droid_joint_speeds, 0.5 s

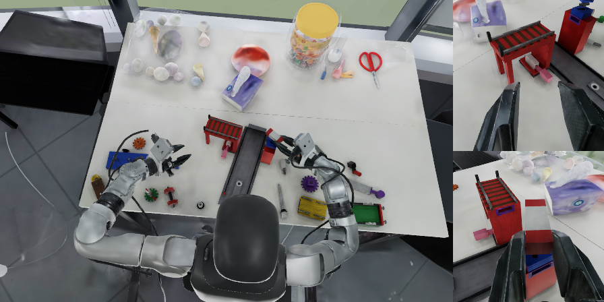R joints -35 -48 9 -5 44 30 37, 364 -103 150, 60 76 -26, 78 -62 0, 20. L joints 3 99 -9 -14 -81 -6 -30, 296 178 158, 62 -69 -38, -74 -67 1, 31. Camera -41 37 993, 39 2 -92, 9 -100 2

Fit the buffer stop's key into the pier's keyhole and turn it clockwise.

[0.04, 0.04, 0.03, 0.06, -0.06, -0.09, 0.02, 0.92, 0.00, 0.00, 0.00, 0.00, 0.00, 0.00, 0.00, 0.63]
